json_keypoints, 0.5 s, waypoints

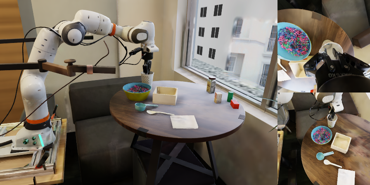R 662 197 95, 0 0 -100, 50 86 0, 28. Camera 272 -1163 548, 22 90 -38, 97 -24 0
{"arm": {"points": [661.8, 197.3, 215.2, 650.1, 176.6, 95.1, 674.2, 218.0, 95.2]}}

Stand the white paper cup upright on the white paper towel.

{"arm": {"points": [622.0, 229.6, 291.4, 638.3, 188.1, 177.4, 664.5, 227.8, 176.7]}}
